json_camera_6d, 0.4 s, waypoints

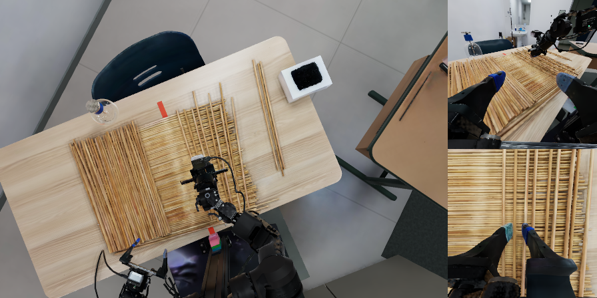R -83 45 1308, -18 -58 79, 96 -29 1, 14. L -242 325 1208, 36 -93 1, 93 36 -4, 91. Camera 1356, 0 -4 -100
{"right": {"position": [-0.083, 0.045, 1.308], "rotation": [-0.226, -0.762, -0.607, 0.957, -0.288, 0.006], "gripper": 0.014}, "left": {"position": [-0.242, 0.325, 1.208], "rotation": [-0.034, -0.019, -0.999, 0.931, 0.363, -0.038], "gripper": 0.091}}

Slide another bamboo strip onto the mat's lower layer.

{"right": {"position": [-0.065, -0.002, 1.306], "rotation": [-0.205, -0.763, -0.613, 0.965, -0.261, 0.002], "gripper": 0.013}, "left": {"position": [-0.242, 0.325, 1.208], "rotation": [-0.034, -0.019, -0.999, 0.931, 0.363, -0.038], "gripper": 0.091}}
